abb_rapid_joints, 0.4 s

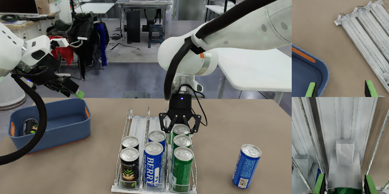R joints 28 19 2 -108 16 101 29, 405 -95 68, -49 4 -87, -7 -100 0, 52. L joints -5 -27 -5 -149 -52 143 60, 472 249 207, 38 -51 -77, -58 -78 23, 64. Camera -153 20 558, 87 -1 -49, 0 -100 1
T_ROB_R: MoveAbsJ [27.6,18.6,2.3,-107.7,15.8,101.3,28.6], vmax, fine, tool0;
T_ROB_R: g_MoveTo 51.8;
T_ROB_L: MoveAbsJ [-5.0,-26.6,-5.3,-149.1,-51.8,143.3,59.9], vmax, fine, tool0;
T_ROB_L: g_MoveTo 63.7;

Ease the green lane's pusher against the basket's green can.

T_ROB_R: MoveAbsJ [27.8,14.6,2.1,-106.4,14.8,98.3,31.0], vmax, fine, tool0;
T_ROB_R: g_MoveTo 52.4;
T_ROB_L: MoveAbsJ [4.1,-23.1,-10.8,-143.5,-34.3,137.6,37.8], vmax, fine, tool0;
T_ROB_L: g_MoveTo 63.9;
